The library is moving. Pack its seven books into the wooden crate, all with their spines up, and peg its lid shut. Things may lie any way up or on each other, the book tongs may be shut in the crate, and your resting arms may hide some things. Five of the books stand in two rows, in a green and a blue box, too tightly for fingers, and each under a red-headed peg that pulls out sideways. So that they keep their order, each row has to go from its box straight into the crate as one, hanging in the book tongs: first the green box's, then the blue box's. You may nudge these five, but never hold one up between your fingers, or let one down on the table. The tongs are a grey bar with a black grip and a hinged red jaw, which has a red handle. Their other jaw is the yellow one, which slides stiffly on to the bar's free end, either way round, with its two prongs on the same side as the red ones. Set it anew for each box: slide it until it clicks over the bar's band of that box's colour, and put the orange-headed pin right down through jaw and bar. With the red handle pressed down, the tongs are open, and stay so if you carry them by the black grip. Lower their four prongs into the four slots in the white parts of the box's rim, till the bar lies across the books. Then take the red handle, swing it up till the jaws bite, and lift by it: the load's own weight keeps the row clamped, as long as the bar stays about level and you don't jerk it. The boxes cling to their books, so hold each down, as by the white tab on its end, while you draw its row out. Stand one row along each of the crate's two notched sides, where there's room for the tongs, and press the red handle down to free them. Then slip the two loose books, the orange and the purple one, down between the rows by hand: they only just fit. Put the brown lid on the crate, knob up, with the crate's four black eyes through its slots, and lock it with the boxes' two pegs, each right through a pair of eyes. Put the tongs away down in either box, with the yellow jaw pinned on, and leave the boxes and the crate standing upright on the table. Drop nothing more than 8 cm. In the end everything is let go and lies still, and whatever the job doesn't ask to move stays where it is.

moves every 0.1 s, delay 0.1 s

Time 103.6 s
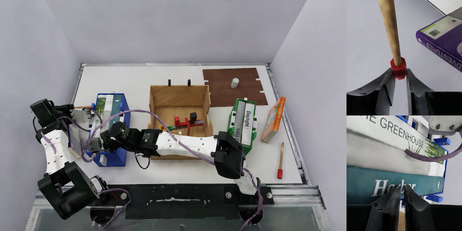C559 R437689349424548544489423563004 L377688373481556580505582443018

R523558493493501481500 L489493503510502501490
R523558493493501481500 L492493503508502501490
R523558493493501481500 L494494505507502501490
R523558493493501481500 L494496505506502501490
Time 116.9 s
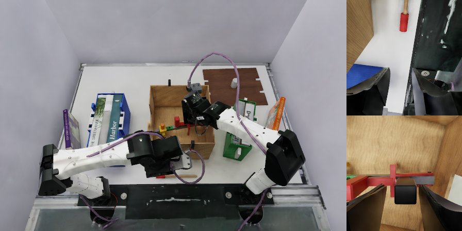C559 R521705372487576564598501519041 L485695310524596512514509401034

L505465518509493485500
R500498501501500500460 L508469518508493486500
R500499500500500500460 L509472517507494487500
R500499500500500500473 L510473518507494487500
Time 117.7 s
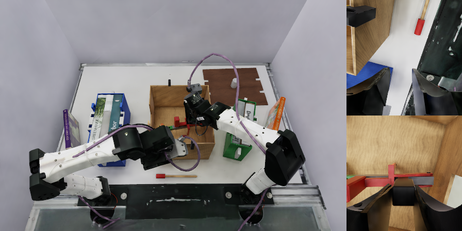C559 R521705372487576564598501519026 L484688317531593521525513404034

L513472515508496486500
L513473513507497487500
L513474511507498488500
L511476510506498488500
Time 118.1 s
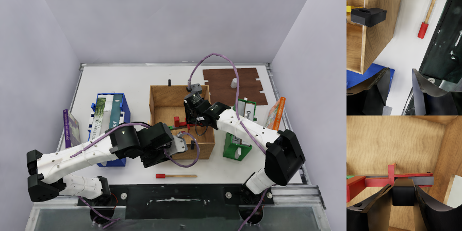C559 R521705372487576564598501519026 L485687318533591523528514405034

L511477509506498489500
L510478509506498489500
L510478508506499489500
L509480507505499490500
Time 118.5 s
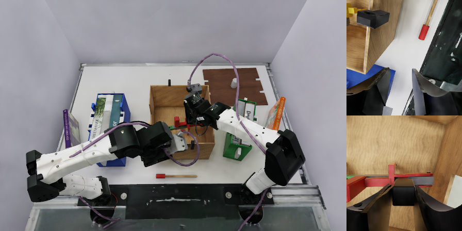C559 R521705372487576564598501519026 L486685319536590526529515405034

L507486505503499493500
L504494503502499497500
L502501501
L500504500
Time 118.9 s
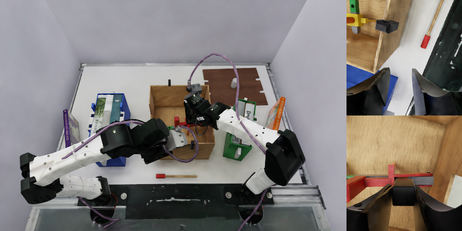C559 R521705372487576564598501519026 L487680321543586529531517406034

L500504499
L500504499
L500504499
L500504499
L499503499
L499502499
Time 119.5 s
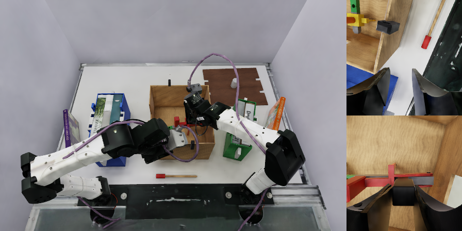C559 R521705372487576564598501519026 L488681321542586529531517407034

L499502499
L499502499
L499502499
L499502499
L499502499
L498502500
L498502500
L499502500
L499502499
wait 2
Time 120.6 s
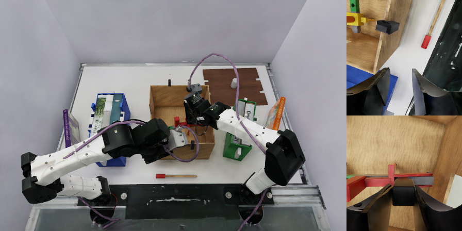C559 R521705372487576564598501519026 L487681321541586529532517407034

hold
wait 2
R499493501 L501493506503498494500
R499488501 L503486513505495488500
R499482501 L504479519509492482504
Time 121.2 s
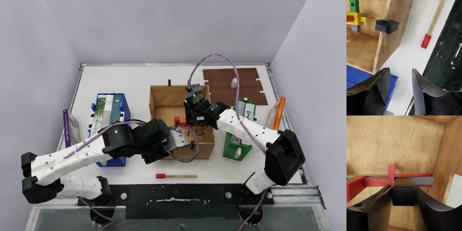C559 R522705371488577563598499519026 L487682321542586530532517407034

R497478503502501502490 L507472524511490477500
R495471505503501503490 L508470526513490475505
R495467506504501504490 L510471527513489474500
R495462505504501504490 L510473529513489474500
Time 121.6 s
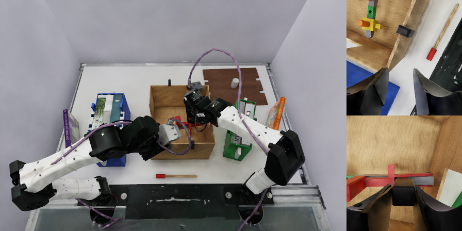C559 R522700371489578562598498520026 L487676327554573542544518412039

R496461504504501503490 L511473530513489474500
R497458503503501503490 L512472532514489474500
R497456503503501503490 L514472533514489473500
R497454503502501502490 L514473533515489472506
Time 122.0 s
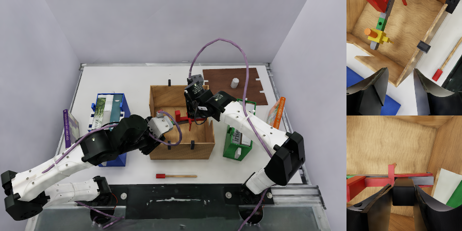C559 R522688372488576563598499520026 L488673335561557555556517419039

R498453502 L513473533515489472506
R499453501 L509470534516488472506
R500456500 L506467534516488472500
R501469499 L505467527513490477500
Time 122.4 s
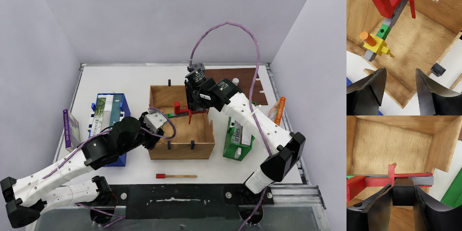C559 R521673372487576564598500520026 L489673343564539566567514427045

R501474499 L501468525513491478500
R501479499 L498469522512491480500
R499478500 L494474521511491481500
R498480501 L495475516510493484500
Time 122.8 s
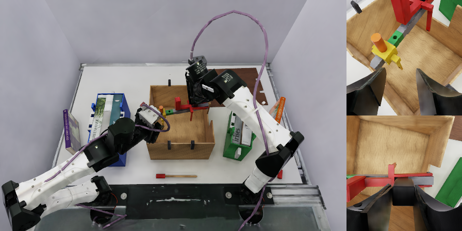C559 R521667372488577563598499520026 L488670349562525575575509435046

R498486501502501502490 L495475514509494485500
R498492502502501502490 L495477512509494487500
R497495503502501502490 L493479512508494488500
R496495504503501503490 L493481511508494489500
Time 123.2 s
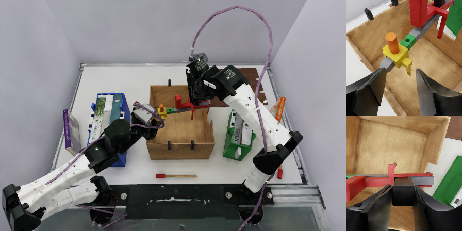C559 R522665371489578562598498520026 L486669352560516579579506439046

R495494505504501504490 L493481511508495489500
R494493506504501504490 L493481510508495489500
R494493506504501504490 L494481509507496490500
R495493505504501504490 L496481506506497491500
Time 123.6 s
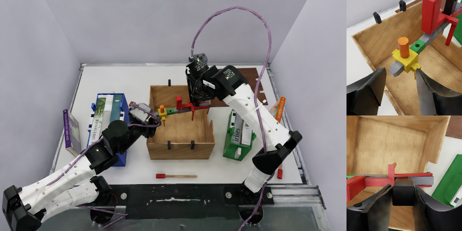C559 R522665371489578562598498520026 L484668355557510582582504443046

R495493505504501504490 L498482504505498492500
R496494504503501503490 L499484502504499494500
R498496502 L499486502504499495500
R500498500 L499487502503499495500
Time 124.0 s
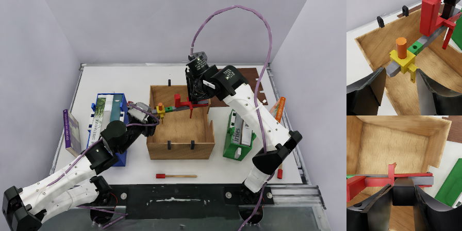C559 R521664372487576564598500520026 L484667356556507582583503444046

R501498499 L499488502503499496500
R502499499 L499491501502499497500
R502499499 L500495500
R502499499 L500498500
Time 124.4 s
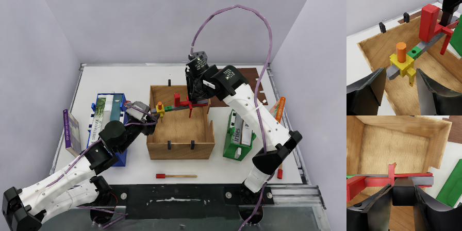C559 R521664373487576564598501519026 L484664356555503583583501445046

R502499498
R501499498
R501499498
R501499498
R502499499
R502499499
R502499499
R501499498
hold
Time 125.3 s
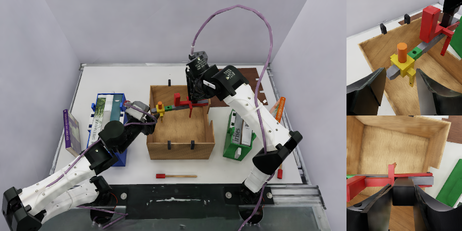C559 R521663373487575564598501519026 L484664356555502583583501445046

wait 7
L504498505
L508497509500500499500
L511496513
L511490514502500497500
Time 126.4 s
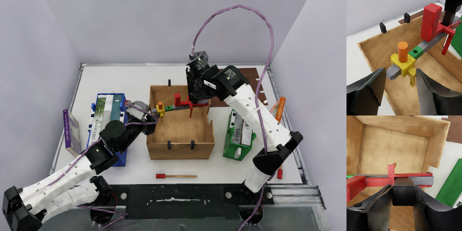C559 R521663372487576564598501519026 L485665357555504583583502445046

L508486513503500496500
L507484510504500495500
L507479508505501494500
L507481508505501494500
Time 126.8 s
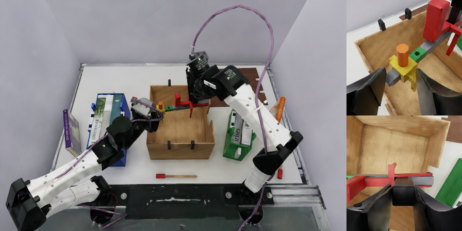C559 R521663372487576564598501519026 L487667361554506584584502446046

L507485508504501495500
L507487509504501496500
L507488508503501496500
L506487506503502496496
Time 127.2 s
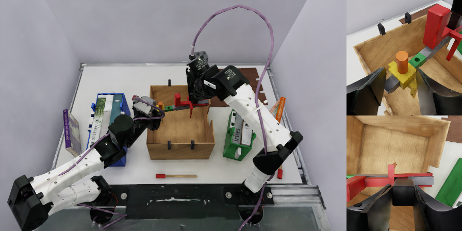C559 R521663372487576564598500519026 L488668363554506584584502446046

L504485504503501496500
L502484503504501496500
L502485503504500496500
L501486503503500496500
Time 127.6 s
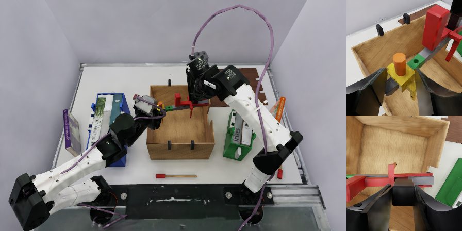C559 R521663372488576564598500518026 L489667363555505584584501445042

L501487503503500497500
L501488502503500497493
L502491501502501498493
L502496500501501499495
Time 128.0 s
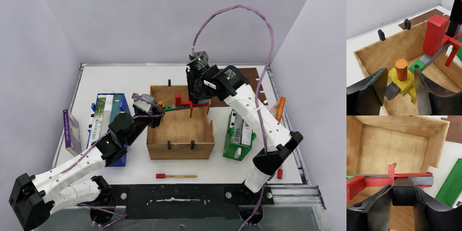C559 R521663372488576564598500518026 L489664364554501584584500446036

hold
hold
hold
L500501500500500500494
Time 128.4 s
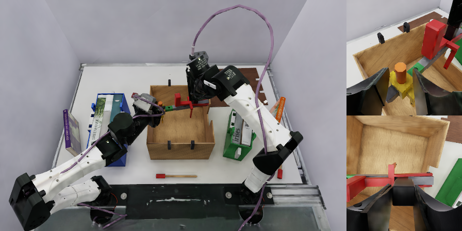C559 R521663372488576564598500518026 L490663364555501584584500445036

L500501500500500500494
L499501500500500500495
hold
hold
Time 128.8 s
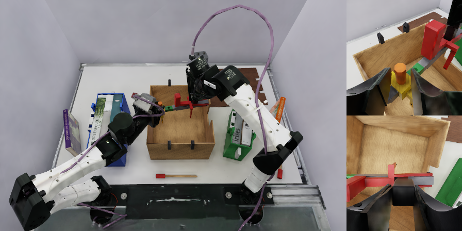C559 R521663372487576564598501519026 L489663364555501583583500445030

hold
L500502499499500500470
L500502499500500500470
L500502499500500500481
L499502500500499501487
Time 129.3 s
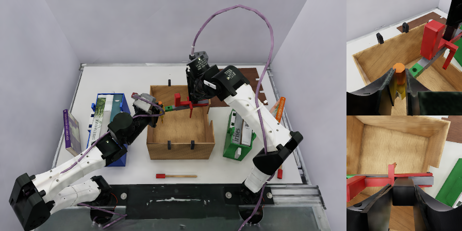C559 R521663372487576564598501519026 L490663364556500583583500444014

L499502500500499501487
L499502500500499501487
hold
hold
L499502500
L498502501
L498502501
L498502501
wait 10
L500499500
L500497500
L500494500
L499492501
L499489501
L499485501
L499481500
L499478501
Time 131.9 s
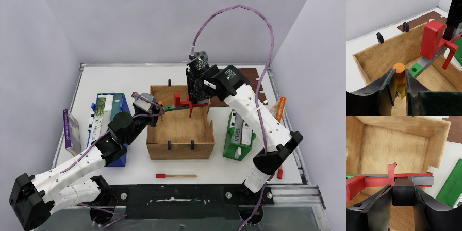C559 R521663372487575564598501519026 L489663364555502583583500445014

L500474500
R502501500 L501471500
R502501500 L501469500502501497490
R502501500 L501469500502501497490
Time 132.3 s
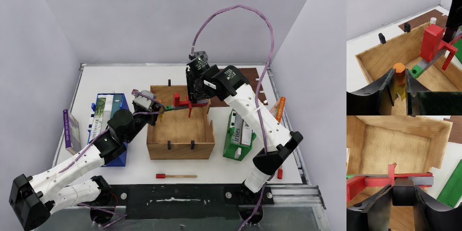C559 R520663372486575564598502519026 L489660364555504584584501445014

R503501500 L501473500502501497490
R503501500 L503478498502502497490
R502501500 L503484498502502498490
L504486497501503498490
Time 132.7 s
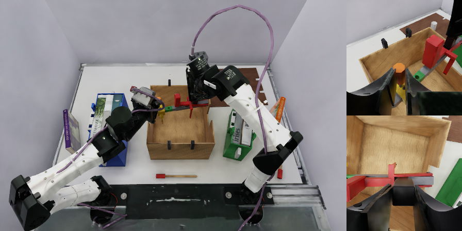C559 R521663372488576564598500519026 L489657364554503584584501446014

R498499502 L505486497501503498490
R498499502 L505485498501503497490
R498499502 L505486498502503497490
R498499502 L503490498501502497490
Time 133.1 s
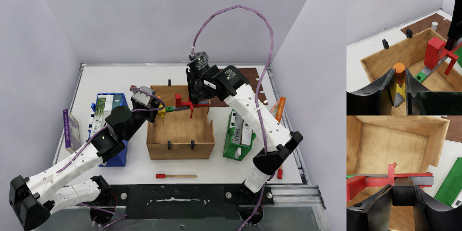C559 R522663372488576564598500519026 L489654364553501585585501447014

R498499502 L504496498
R498499502 L503498498
R498499501 L502498499
R498499501
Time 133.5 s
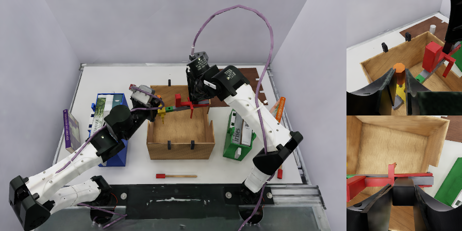C559 R522663372488576564598500519026 L489654364555501584584501445014

R498499501
R498499502
R498499501
R498499501
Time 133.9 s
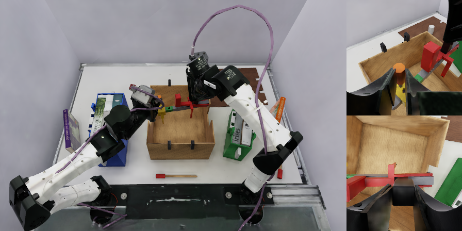C559 R522663372488576564598500519026 L489654364555501584584500445014

hold
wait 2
L501499497500501503490
L502499494500503505490
L502500490499504508490
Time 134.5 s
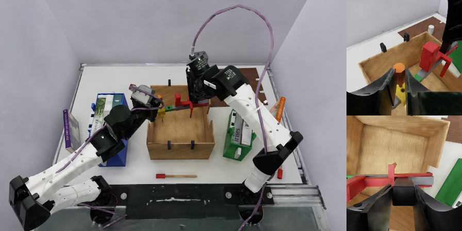C559 R521663372488576564598500519026 L489653364555500583583500445014

L503503488498505510490
L503507485498506512490
L503509485497506513490
L502511484497507514490
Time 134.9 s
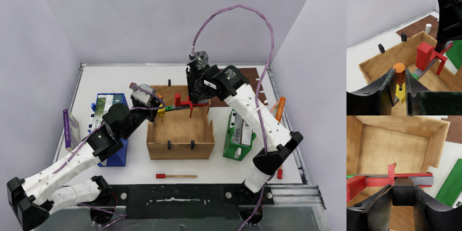C559 R521663372487575564598500519026 L490651361558504581581503442014

L502511484497507514490
L502512484498507514490
L502513484498507514490
L502514484498507514490
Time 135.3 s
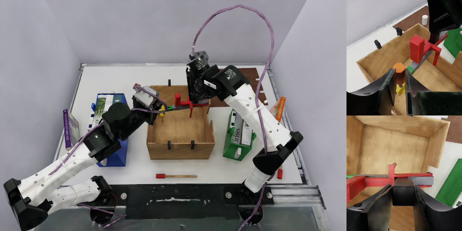C559 R521663372487575564598501519026 L491651357562511578577509437014

L502513485497507514490
L501513484498507514490
L501513484498507514490
L501515483498508515490
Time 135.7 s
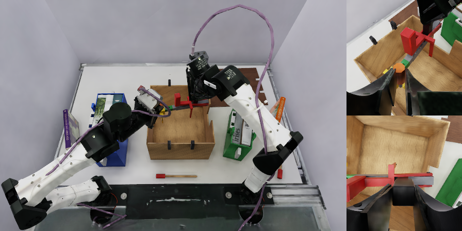C559 R521663372487575564598501519026 L492652353565517574573514433014

L500516483497508516490
L500517479497510518490
L500520476497512520490
L498528470497515524490
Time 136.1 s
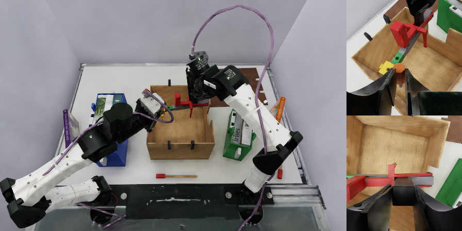C559 R521663372488576564598500519026 L493653348569525568565520427014

L495534467497517526490
L490538463496519528490
L485539461496519528490
L480537459495519528490
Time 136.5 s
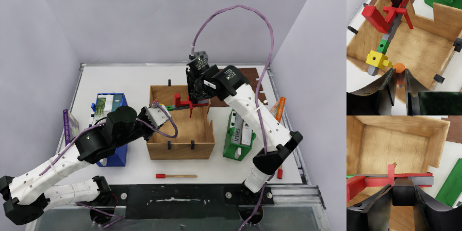C559 R521663372488576564598500519026 L492660339571541556548530417014

L476536458494519528490
L474538459493518529490
L472541461493517530490
L471546465493516531490
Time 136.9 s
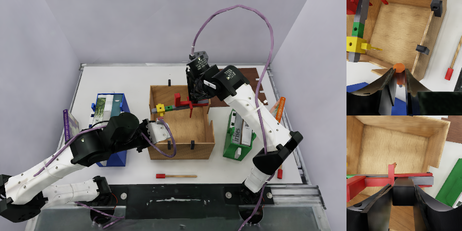C559 R521663372488576564598500518026 L487667328569559542527533410014

L470549469493515531490
L470551474493515531490
L470555476493516532490
L470560478493517532490
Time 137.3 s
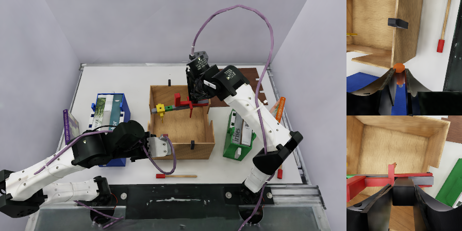C559 R521663372488576564598500518026 L481676321559575531508533406014

L469565478492518533490
L474551483493514526490
L474549484493514525490
L474549485493515525490
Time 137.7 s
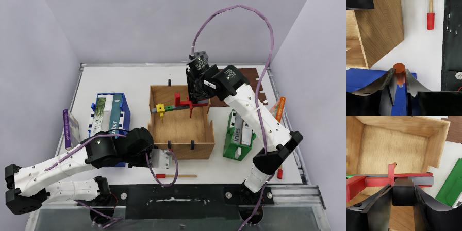C559 R521663372488576564598500518026 L477689317545587521491528404014

L476544486494513523490
L473549486493514525490
L472549487493515524490
L472545487493513522490
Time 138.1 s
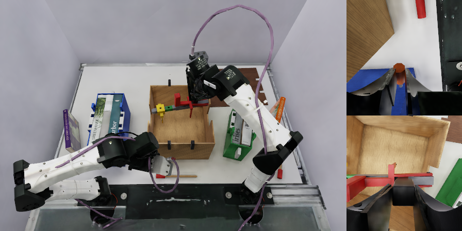C559 R521663372488576564598500518026 L473699315532594514478522405014

L472548488493514523490
L473548489493515523490
L474544489493514521490
L475545489493514520490
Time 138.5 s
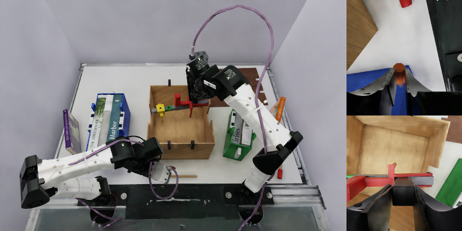C559 R521663372488576564598500518026 L468711314516599507465512407014

L477541490494513517490
L478540490494512516490
L478534491495510514490
L481528492496508511490
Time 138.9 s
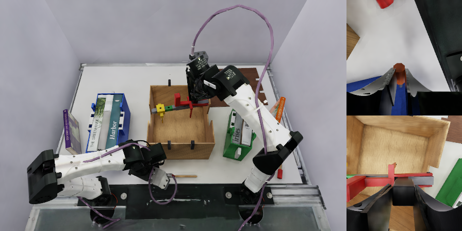C559 R521663372488576564598500518026 L466721313506600503457505410014

L482525492496506509490
L482523492496505509490
L481523491496504509490
L481520491496504509490
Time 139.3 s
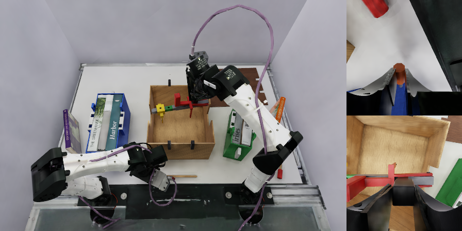C559 R521663372488576564598500518026 L466725314506600503455505411014

L480519491496503509490
L480519491496503509490
L479520490496503509490
L478517490496503509490
